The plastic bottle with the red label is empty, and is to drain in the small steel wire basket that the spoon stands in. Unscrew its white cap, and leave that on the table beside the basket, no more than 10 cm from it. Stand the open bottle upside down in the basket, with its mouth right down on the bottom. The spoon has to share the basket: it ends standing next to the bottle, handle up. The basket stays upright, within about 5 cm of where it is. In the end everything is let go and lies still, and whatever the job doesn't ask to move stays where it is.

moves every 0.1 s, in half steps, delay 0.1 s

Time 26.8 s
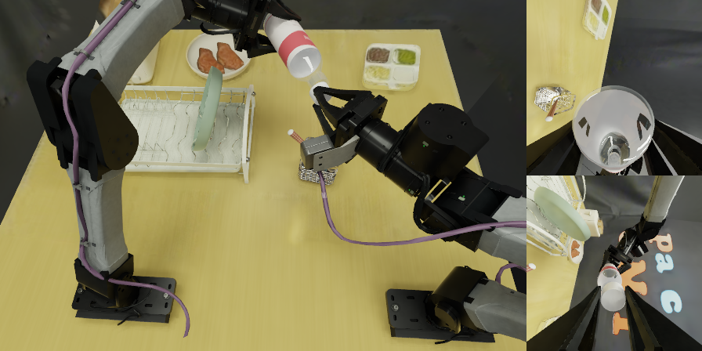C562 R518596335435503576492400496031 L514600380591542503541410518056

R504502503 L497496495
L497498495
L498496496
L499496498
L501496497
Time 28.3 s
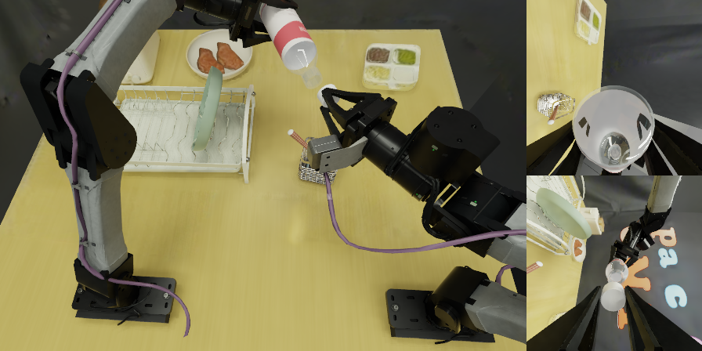C562 R522597335438507578495400505031 L512596381592539506539408504056

R533598600420538516490 L515530510586520508490
R542596587420540520490 L511506508599520506490
R545584576424544527490 L513488507608520506490
R550586568426548528490 L515486503610520507490
R552594559425548529490 L515492503609518510490
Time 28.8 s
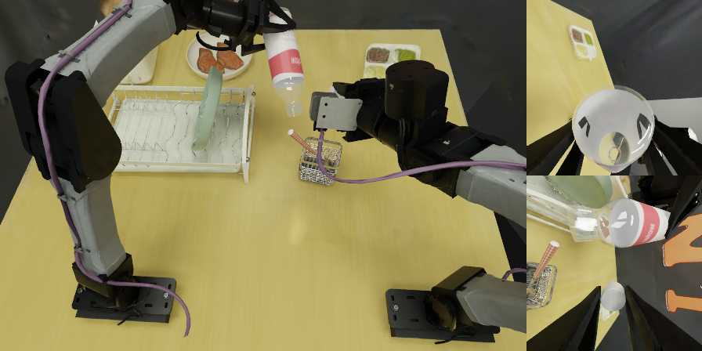C562 R531616356460541582512414549031 L512601380591539512540419457056

R550594548427550530490 L512498501609516510490
R548588543430552530490 L509500500608516511490
R538580534435554530490 L507498496606512512490
R535576531436554532490 L507492496603510511490
R528572523437556531490 L505490497589508509490
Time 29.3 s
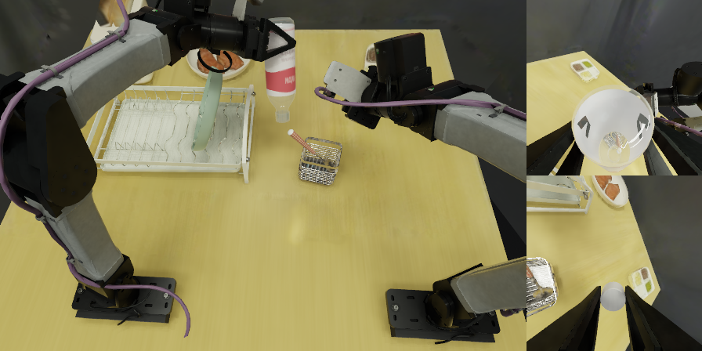C562 R543631369478568570546444569031 L512602376591534521535460415056

R526570520439558530490 L505488502574504508490
R516564514438558528490 L506492506557502506490
R509560509440560528490 L505498504546500505490
R502556504441560525490 L507500505531498504490
R496554497441562525490 L507502505519496501490
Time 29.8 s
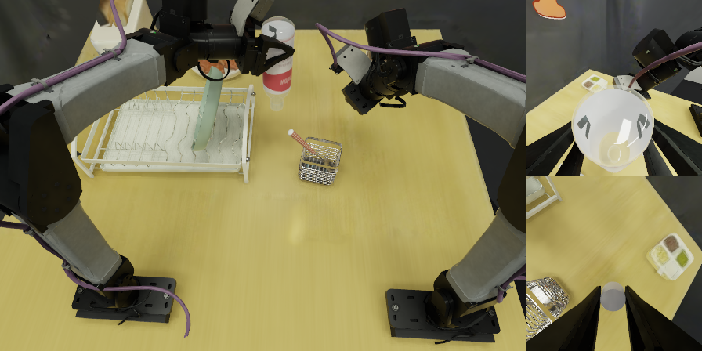C562 R548641378488585552578476558031 L511601374592529528531494405056

R486550491441562520490 L507502505512496501490
R479548486441564518490 L507504505507496501490
R473546476441566513490 L507506505505496502490
R471546468441568509490 L507506505504496500490
R468546456441568504490 L505508504
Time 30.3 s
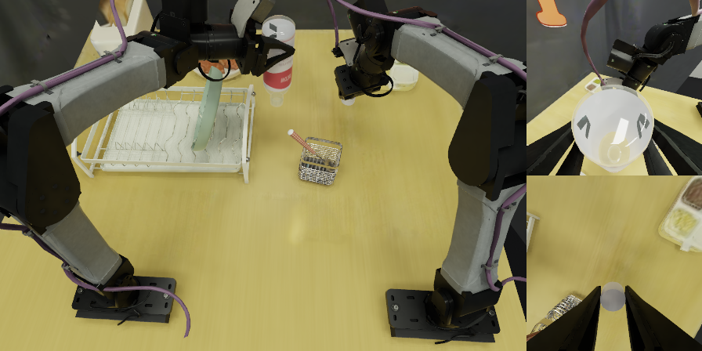C562 R546646384493595532597499526031 L511600375592527530531500405056

R466548448442568502490 L502508504
R472564435446562497490 L500504504
R478578425449558493490
R485590424458540493490
R486592435469524494490
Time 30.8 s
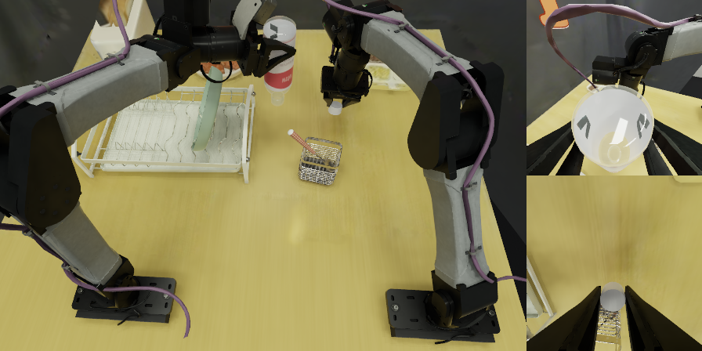C562 R541655381499599510599503487031 L512601375591526531532502405056

R489590445479512495490
R486582457487506498490
R486548478494502501490
R485520490
R486504496
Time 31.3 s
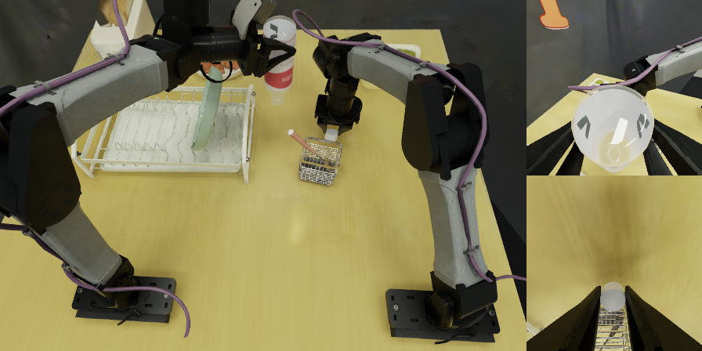C562 R541670373502600500598498478031 L512601375591526532532502405056

R490502490
R493504483493496499490
R492504481493496499490
R495504482493496499490
R496504484493498499490
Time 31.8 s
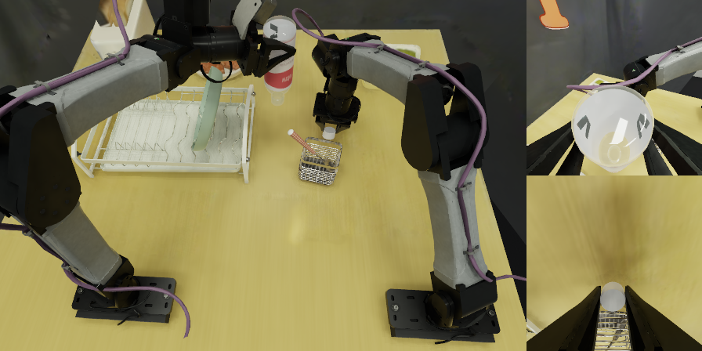C562 R539670374500600502598500478031 L512601375591526532532502405056

R500502487495498498490
R502502492
R503502496
R501502497
hold
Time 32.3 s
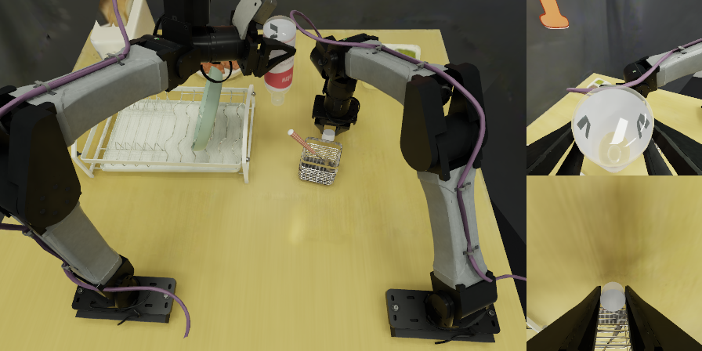C562 R539670372501600500598499479031 L512601375591526532532502405056

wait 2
R500508500
R500514500
R500516500
R501520502
R500522504
R498522505
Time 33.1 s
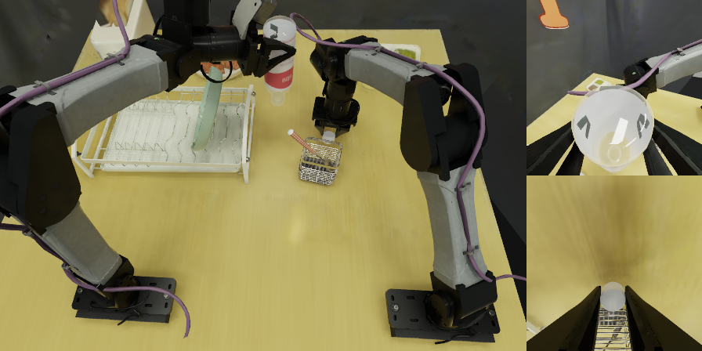C562 R539671371501600499598499479031 L512601375591526531532502405056

R498522505
R498526505
R499526503
R499530503
R500532504
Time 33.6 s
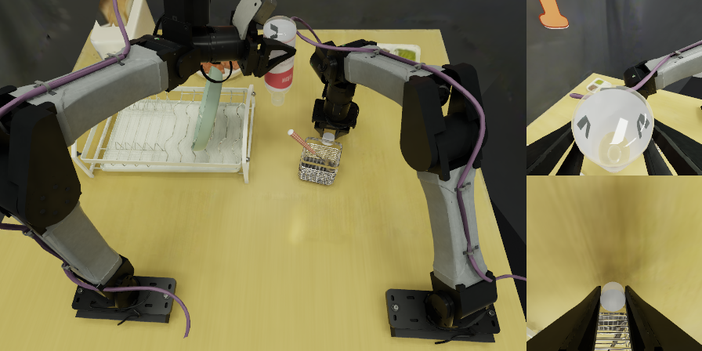C562 R539673372501600500598499479031 L512601375591526531532502405056

R500530504
R499532503
R499534503
R499532503
R499534503
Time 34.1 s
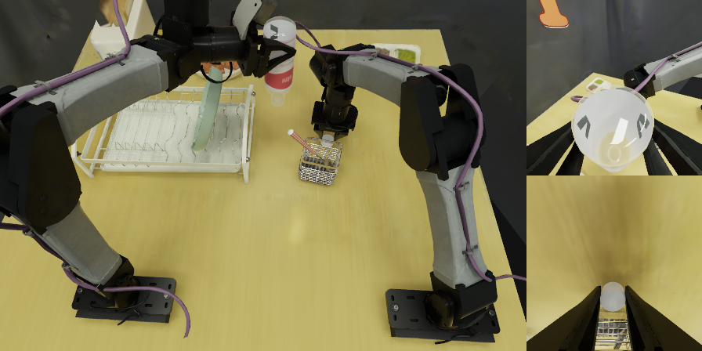C562 R539675372501600500598499479031 L512601375591527531532501405056

R501536502
R502538499
R502536499
R500500500500500500490
hold
R500498500
hold
R499500503501500502522
R499500503501500502522
R499500503502500499519
hold
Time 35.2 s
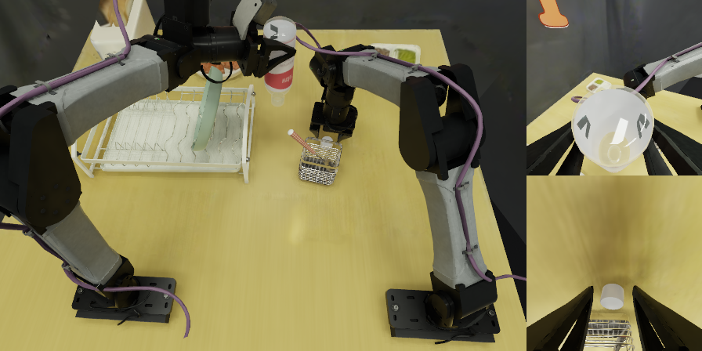C562 R539675372501600500598499479051 L512601375591527531532501405056

hold
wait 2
R499476503
R499454503
R505418502504500503500
R508386502506498503500
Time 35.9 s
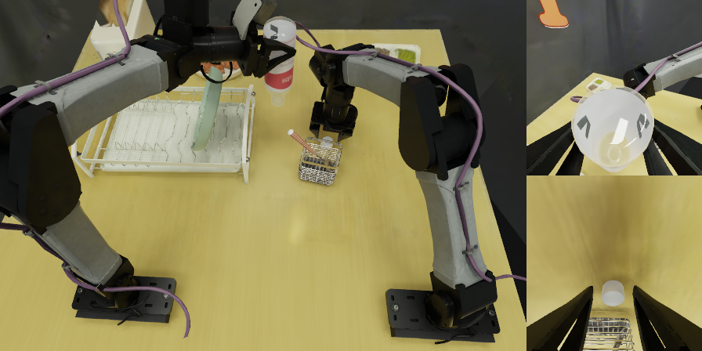C562 R539674372501600500598499479051 L512601375591527531532501405056

R521370493510494506511
R536364490516492509511
R548378479519490510515
R560400468521488509510
R560422464523486508515
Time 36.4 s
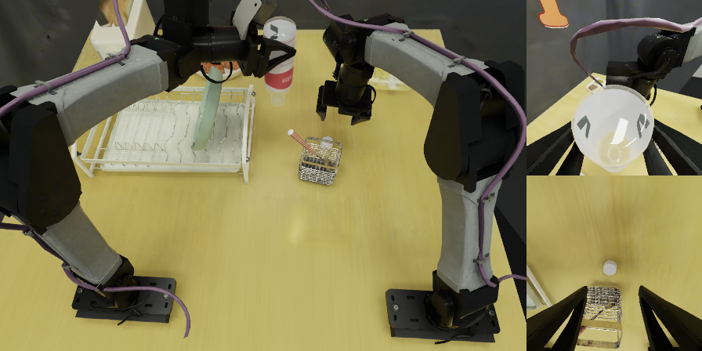C562 R543653369497600508598504483069 L512601375591527531532501405056

R552430466525482509511
R539430468534474509513
R532428467542466507508
R507438471547454500500
R485446481550446496500
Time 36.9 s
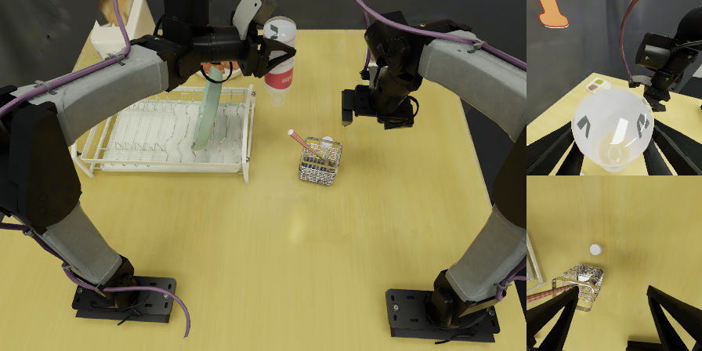C562 R553642357493598520600508497088 L512601375591527531532501405056

R459460495549440490500
R438470499549434485500
R423472505549432481500
R418470508550434478500
R409466508551434477500
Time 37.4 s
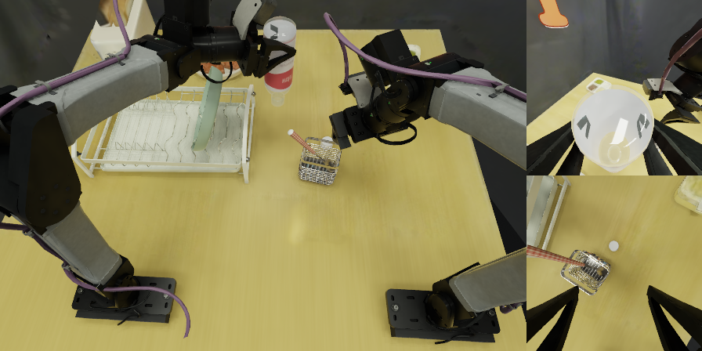C562 R542638349486592537593499537088 L512601375591527531532501405056

R404464503552434479500
R409462499553438481500
R413458494551442482500
R431458498547454486500
R446458504541466492500
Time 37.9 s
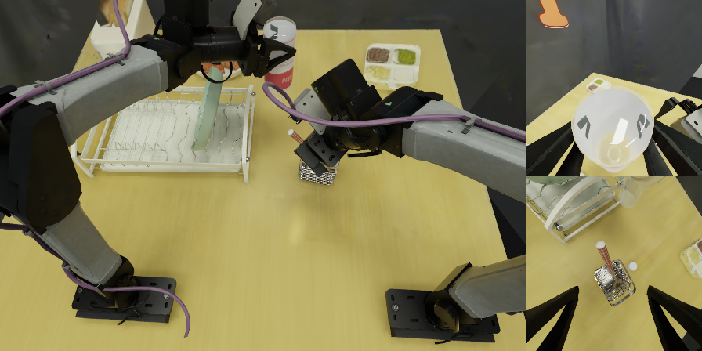C562 R523637343478584550566475571088 L512601375591527531532501405056

R471464513530482497500
R487468518523492501500
R495470521517498502500
R498474517514500504500
R497474515512502505500
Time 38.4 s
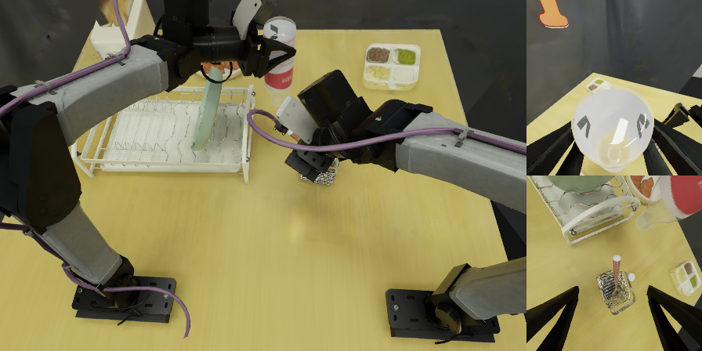C562 R518635342475579555555465576088 L512601375591527531532501405056

R497474515512502505500
R498476513510502506500
R498482510507502505500
R500490504
hold
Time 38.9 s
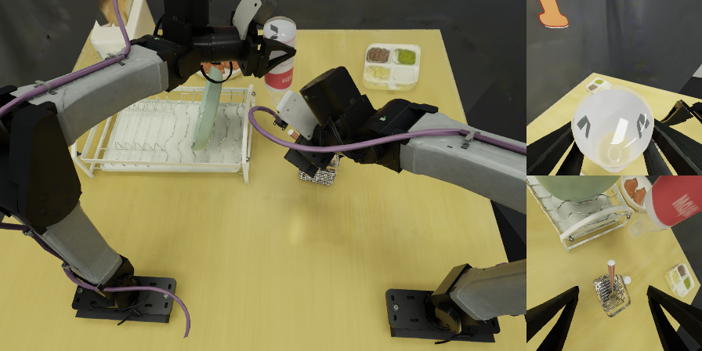C562 R517632344473576559557463574088 L512601375591527531532501405056

R503504501
R503504501
R502504499
R501504497
R501504497
R502504499
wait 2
R496518505499498498480
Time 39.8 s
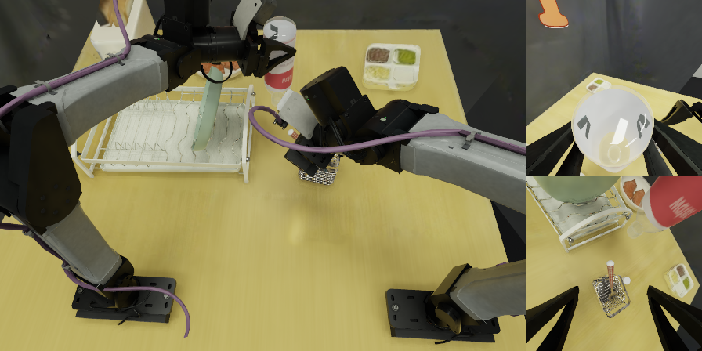C562 R517632344473576560557462573088 L512601375591527531532501405056

R493534513499498498480
R488554520498498496470
R486566525498498496480
R487556523498498496490
R488544524
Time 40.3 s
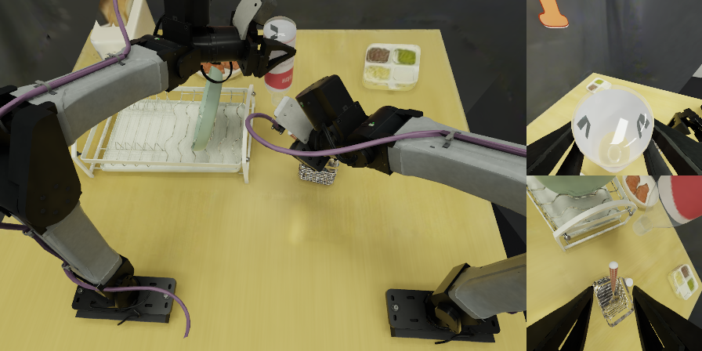C562 R516639346474577559556462574050 L512601375591527531532501405056

R485532526
R485532526
R488532520
R488530516
R490528515
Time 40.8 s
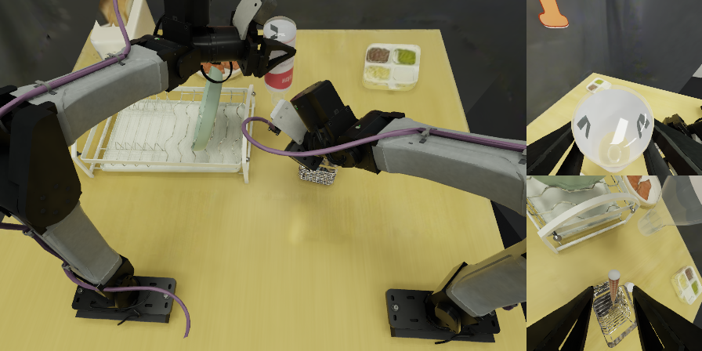C562 R515643349474576560556461573050 L512601375591527531532501405056

R490528515
R491528514
R491528514
R491524509
R492518506
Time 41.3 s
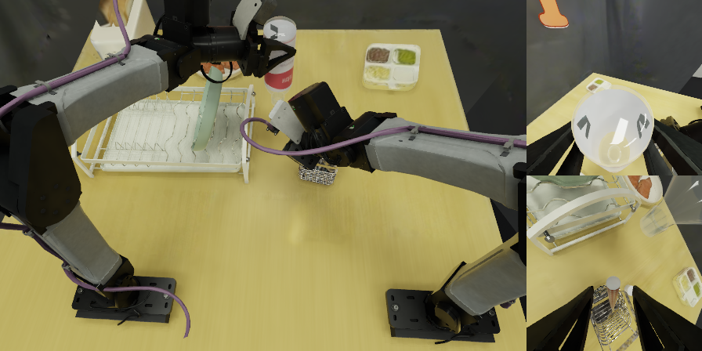C562 R514646352475576560556461573050 L512601375591527531532501405056

R493514504
R493514504
R495516503
R495516503496496500460
R495512503497496499460
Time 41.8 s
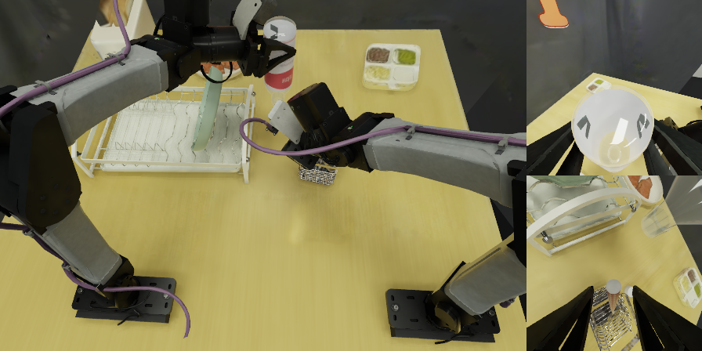C562 R514647352475576560556461573040 L512601375591527531532501405056

R496504502498498501469
R496500500498498501487
R496500500498500501488
R496500500498500501488
R496500500498500501488
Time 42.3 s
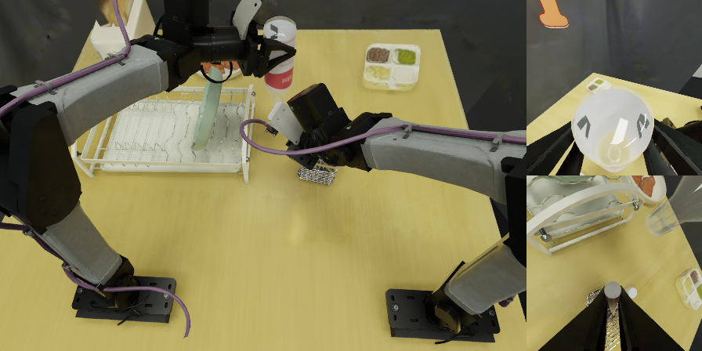C562 R514648352474576559555461574012 L512601375591527531532501405056

hold
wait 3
R499484498500498504490
R497468499501498511490
R496452497501498515490
R495436498502496521490
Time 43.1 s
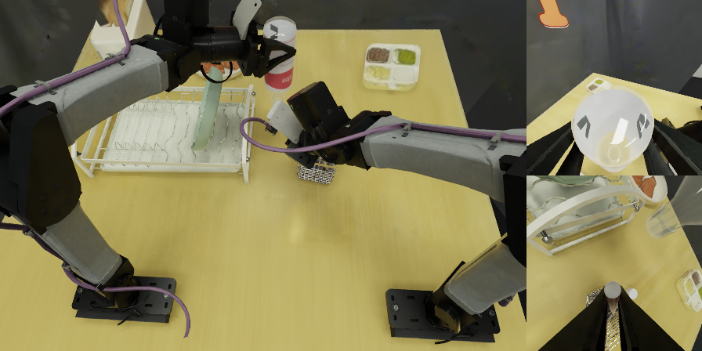C562 R513648353473577558555463575012 L512601375591527531532501405056

R507426496503496528490
R521422498507498535490
R534428496508498536490
R537444489506496537490
R535452488505492536490
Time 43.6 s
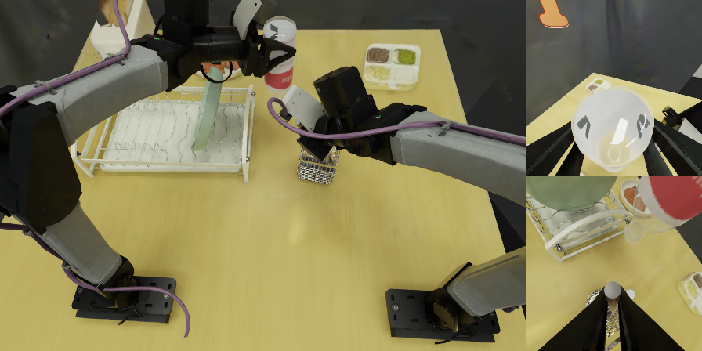C562 R517639352460571558559472576012 L512601375591527531532501405056

R528450489506492537490
R528450489509490538490
R528452489510490540490
R528462489510490540490
R525468491510490540490
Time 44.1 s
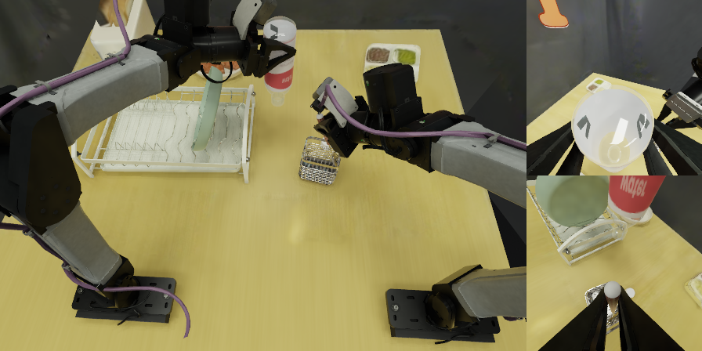C562 R526633351445562556562486577012 L512601375591527531532501405056

R522472490511490542490
R522472490511490542490
R522468490514490543490
R523462492515490542490
R520460491517488541490
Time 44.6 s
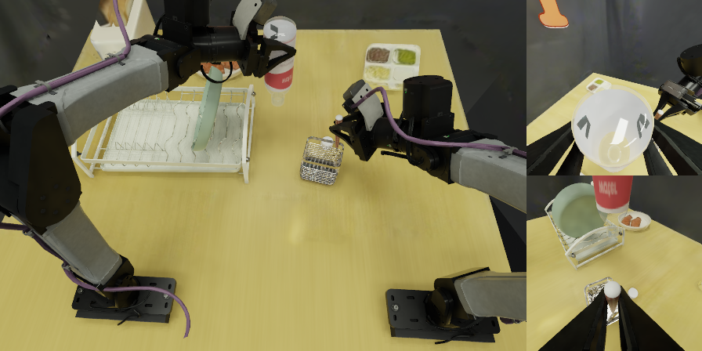C562 R534634351431548555563501578012 L512601375591527531532501405056

R519458492517488541490
R516462492515488537490
R515470490513488534490
R510488488511490528490
R505498488510492522490
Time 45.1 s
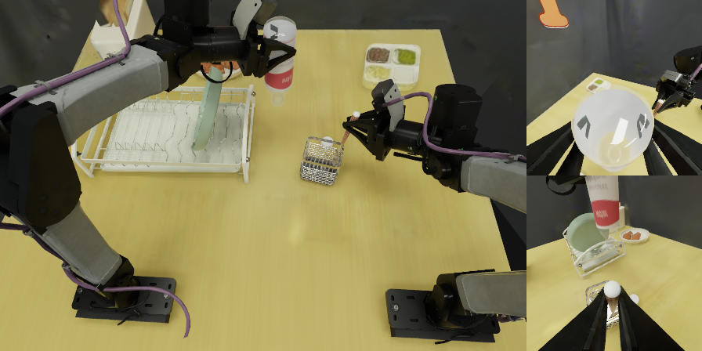C562 R540631351421529554559511580012 L512601375591527531532501405056

R501500488509494513490
R498496492509496509490
R500496496510498506490
R502506495508498502490
R502514492
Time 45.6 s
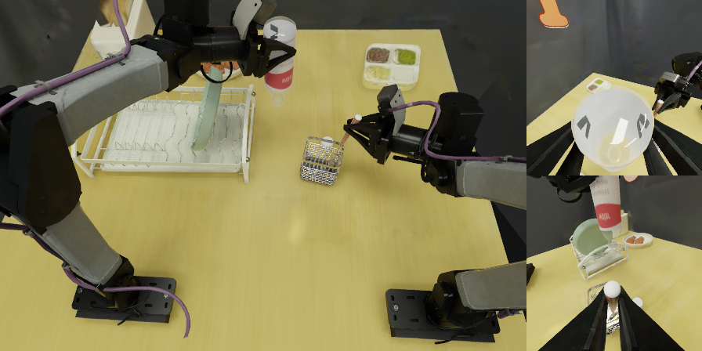C562 R540632350418523552556514582012 L512601375591527531532501405056

R502514492
R501508493505500502490
R502504495507500501490
R502498495507500501490
R502496492
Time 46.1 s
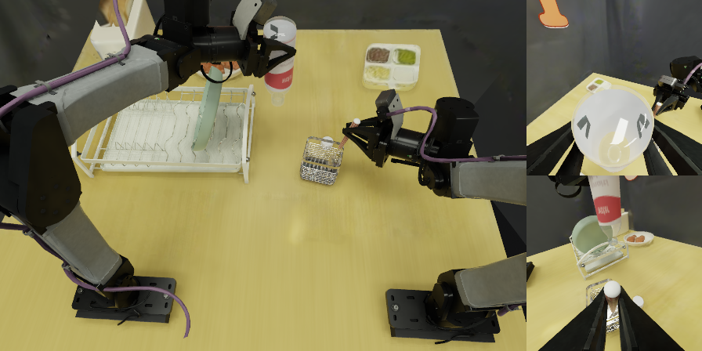C562 R540635350417522552555514582012 L512601375591527531532501405056

R502498492
R502500492
R502498495
R501494497
R502494499
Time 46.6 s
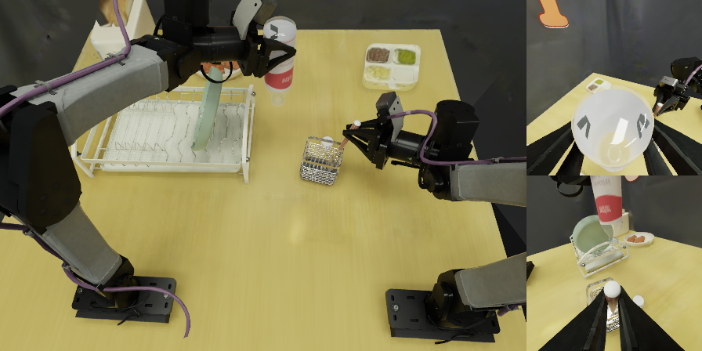C562 R540635349417521552555513582012 L512601375591527531532501405056

R502494499
R500494500
R500494500
R499496498
hold
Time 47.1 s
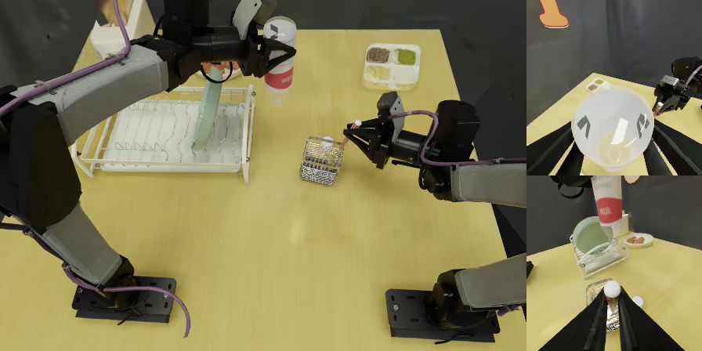C562 R540634349417521552555512582012 L512601375591527531532501405056

hold
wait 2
L513502486
L523506472
L541512453
L549516440
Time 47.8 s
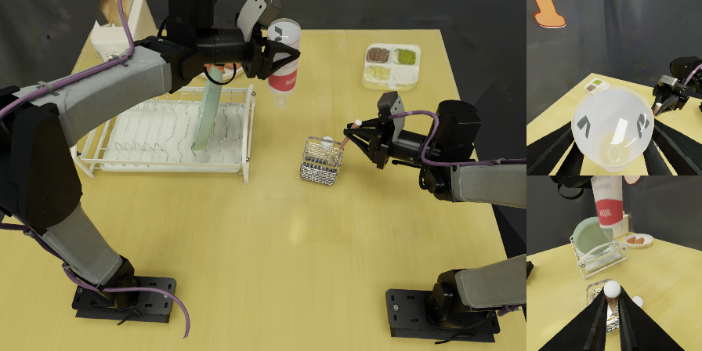C562 R540634349417521552555512582012 L515602373592527530530501405056

L532502454502494499490
L528486455505492497490
L530478454509490495490
L520480462506490494490
L530488454504492495490
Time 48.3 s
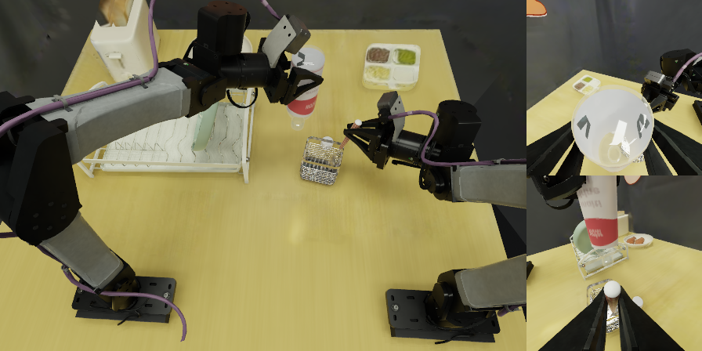C562 R540634349417521552555512582012 L525607361591530527529500404056

L532492454504490495490
L521490464504490495490
L523494463506490494490
L522496468505490493490
L509506479505490493490
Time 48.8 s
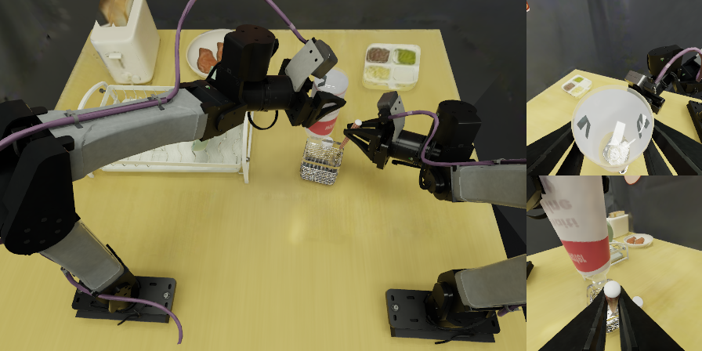C562 R540634349417521552555512582012 L534610351591531527528501404056

L500514491505492493490
L490526503505492493490
L490536507505492493490
L493530508503492494490
L496534509503494496490
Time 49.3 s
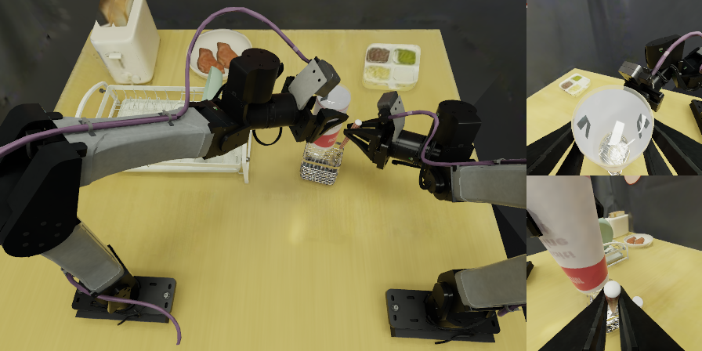C562 R540634349417521552555512582012 L535616348591530529530502405056

L496534509503494496490
L493538508503494496490
L492536506501494497490
L492530506501494497490
L492522506501496497490
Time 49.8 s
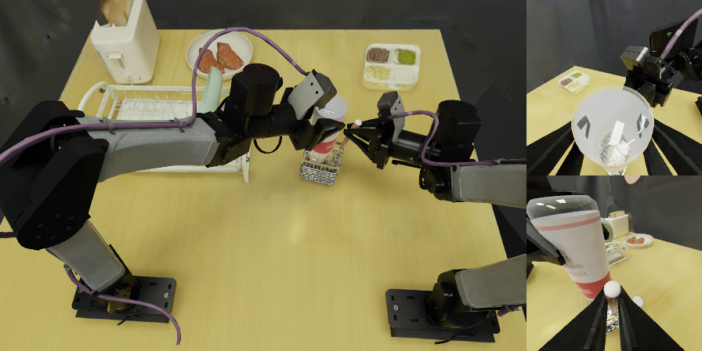C562 R540634349417521552555512582012 L535623348591529530530502405056

L492522506501496497490
L492526506
L493530504
L493526504
L492520502
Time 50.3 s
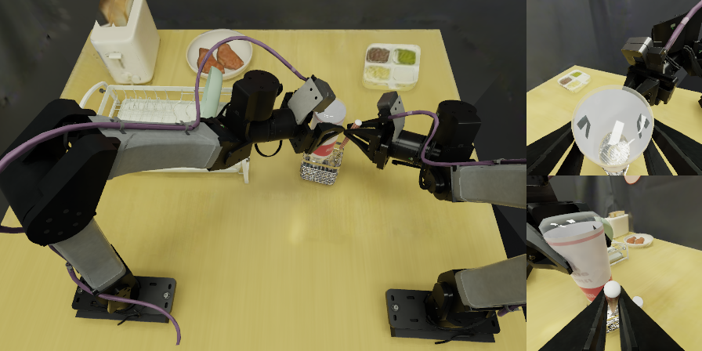C562 R540634349417521552555512582012 L535626349591529530531503405056

L492512502
L492510502
L492510502
L492512502
L494510501
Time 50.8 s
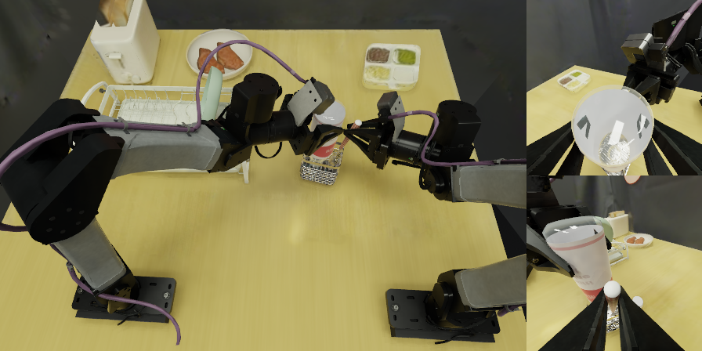C562 R540634349417521552555512582012 L535627349591528530531503405056

L496506502
hold
hold
hold
hold
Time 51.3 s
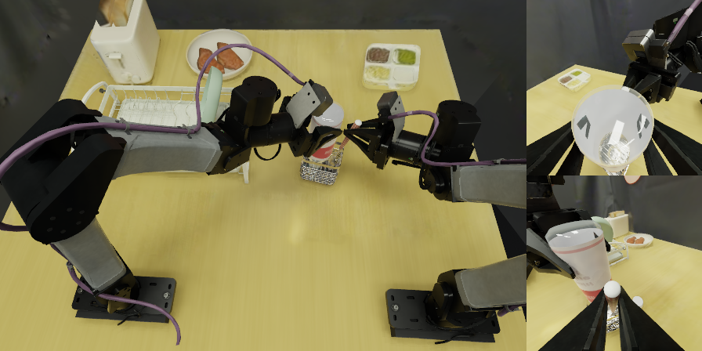C562 R540634349417521552555512582012 L535628349591528531532502405056

hold
L500508500
L500512500
L500514500
L500514500
L500512500
L500510500
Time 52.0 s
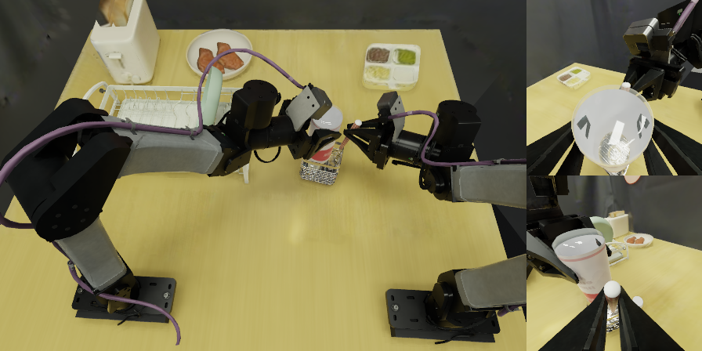C562 R540634349417521552555512582012 L535630349591529531532502405056

L500512500
L500512500
L500510500
L501510502
L501512502
